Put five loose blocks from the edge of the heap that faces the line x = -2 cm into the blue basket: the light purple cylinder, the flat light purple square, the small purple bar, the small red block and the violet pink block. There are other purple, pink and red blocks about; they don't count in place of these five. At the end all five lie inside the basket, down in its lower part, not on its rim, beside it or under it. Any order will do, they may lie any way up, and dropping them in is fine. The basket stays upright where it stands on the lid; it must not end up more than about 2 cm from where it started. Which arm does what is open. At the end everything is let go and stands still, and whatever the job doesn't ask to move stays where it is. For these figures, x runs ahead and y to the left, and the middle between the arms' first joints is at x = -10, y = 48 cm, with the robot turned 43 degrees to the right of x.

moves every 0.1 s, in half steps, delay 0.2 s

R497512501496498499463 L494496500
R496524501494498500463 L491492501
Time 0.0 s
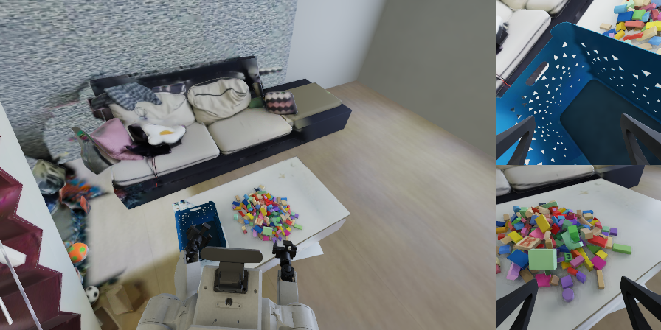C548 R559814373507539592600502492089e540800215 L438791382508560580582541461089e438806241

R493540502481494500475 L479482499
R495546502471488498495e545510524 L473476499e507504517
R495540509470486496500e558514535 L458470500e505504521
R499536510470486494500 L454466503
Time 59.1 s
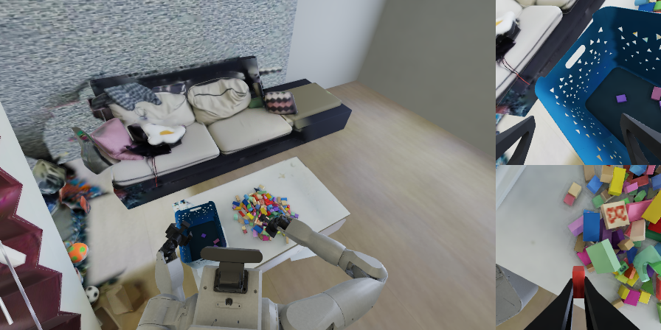C548 R534813388467592522556500583011e631739307 L413782379508560580582541461089e435808249

R430446499508498507490
R432456494506500506490
R431466485504498506490e481488536
R429472480502498507490e482482540
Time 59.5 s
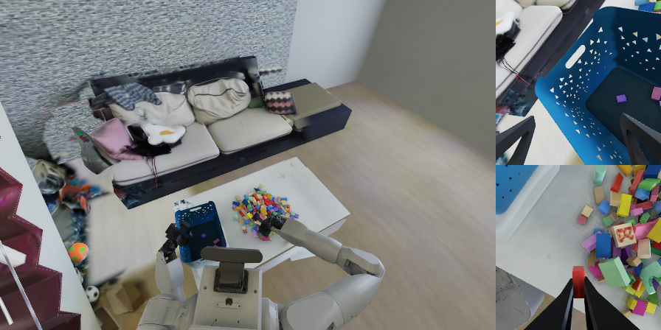C548 R522804387464590525556500583011e629739311 L413782379508560580582541461089e435808249

R428462488504498506490
R425446502510498508490
R424458493506498506490
R427472483502498505490e469488546
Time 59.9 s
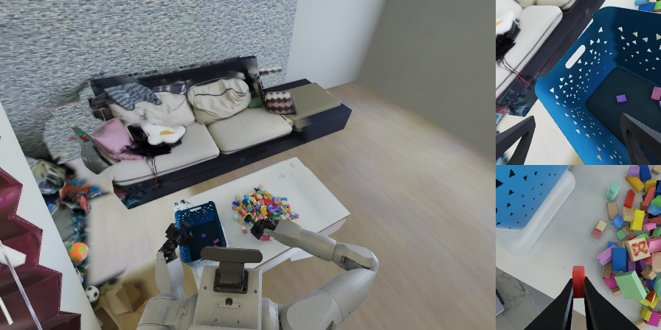C548 R509800383460588526556501583011e626738317 L413782379508560580582541461089e435808249

R426478481502498505490e468480550
R424468488506498506490
R422456499510498508490
R422470488506498508490e458492547
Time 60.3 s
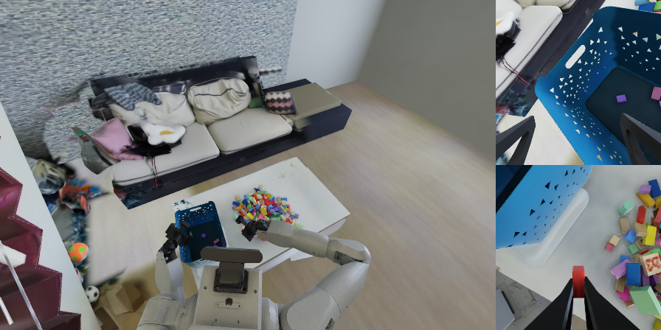C548 R496796379458587527556502583011e620738325 L413782379508560580582541461089e435808249

R424482480504498508490e458488549
R425478485505498504490
R422466494508498507490
R420476485506498506490
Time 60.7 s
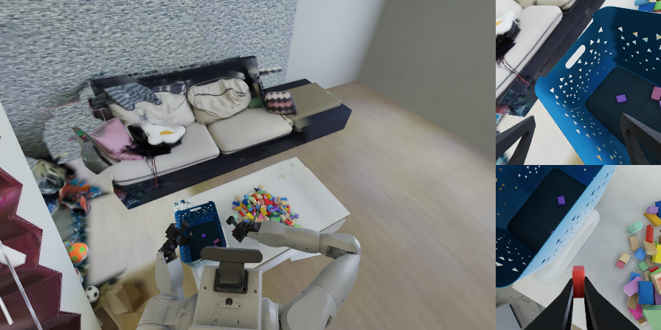C548 R483793377454584530556501583011e612738333 L413782379508560580582541461089e435808249

R424484482504498506490
R428490482e446500539
R436490484e452494536
R451486494504498501490
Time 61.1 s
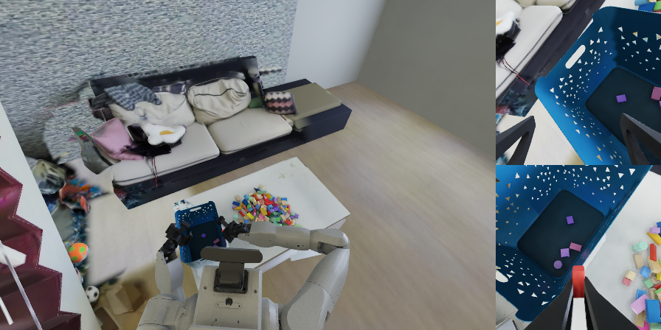C548 R468788375451581533556500583011e603741340 L413782379508560580582541461089e435808249

R460484499
R470492496
R475494500
R477494499e481488517
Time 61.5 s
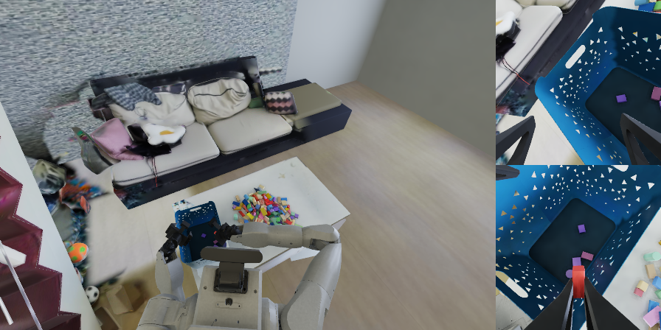C548 R460787372450580533554500584011e595741345 L413782379508560580582541461089e435808249

R480494497e483484518
R483494500
R484492505
R485494501
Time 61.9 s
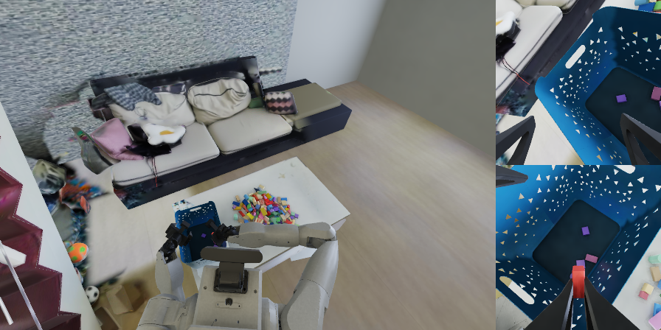C548 R456788371449580532554500584011e592740347 L413782379508560580582541461089e435808249

R489494501501500503540
R491494501501500503540
R497494503502502501540
R497496503500502500522e496490505
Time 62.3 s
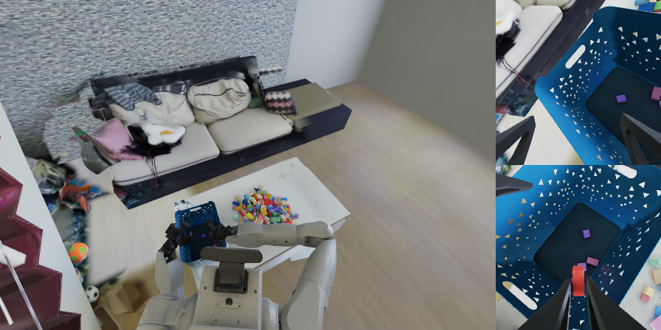C548 R454787371449580533555500584027e590740348 L413782379508560580582541461089e435808249

R497494503500500500509e498490506
R497494503
R499494504
R499496502
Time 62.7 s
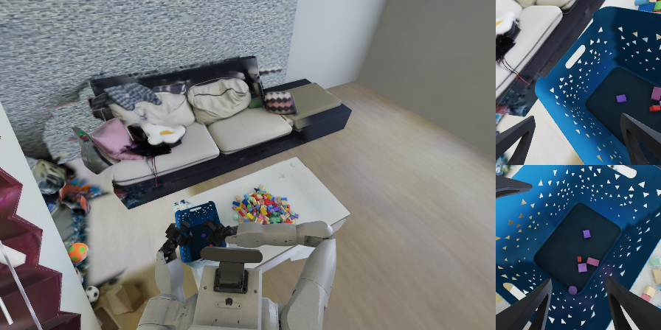C548 R453787371449580533555501583058e589740348 L413782379508560580582541461089e435808249

R499496502
R499496502
R513496505502500501530
R525496507500500500530
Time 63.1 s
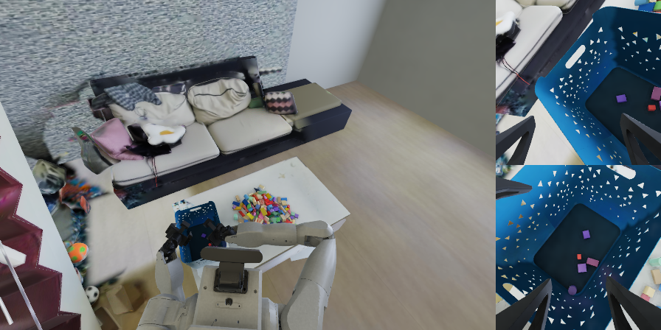C548 R453787371449579533555500583058e590739348 L413782379508560580582541461089e435808249

R549492513500500500519
R569488522
R576478524
R568474523
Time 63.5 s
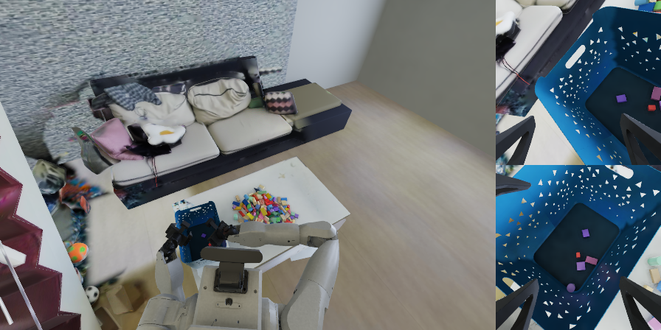C548 R458786372448579532554501584087e594738347 L413782379508560580582541461089e435808249

R545478516
R542470512
R545460509
R538458507
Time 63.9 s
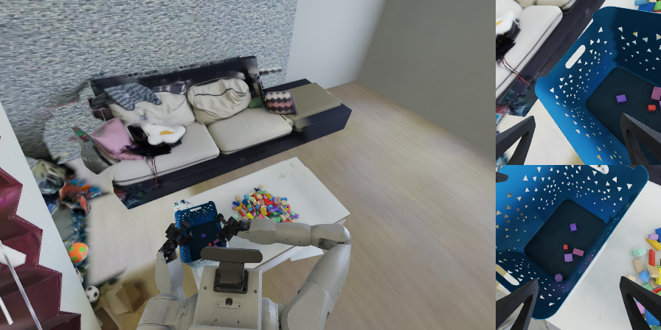C548 R469781376449579533555501583087e604732342 L413782379508560580582541461089e435808249

R535466516
R517486506
R507498498
R502502494
